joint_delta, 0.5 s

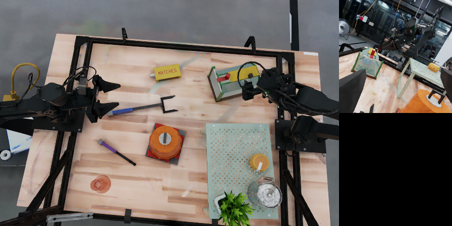R joints -25 53 31 -32 29 34, 179 -280 147, 66 25 -71, -35 94 1, 80. L joints 11 -2 1 4 -1 -25, 46 223 228, 20 -98 9, -89 -15 43, 80. Camera -200 25 1005, 25 2 -97, 9 -100 1

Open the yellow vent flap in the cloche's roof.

R473529484553487475446
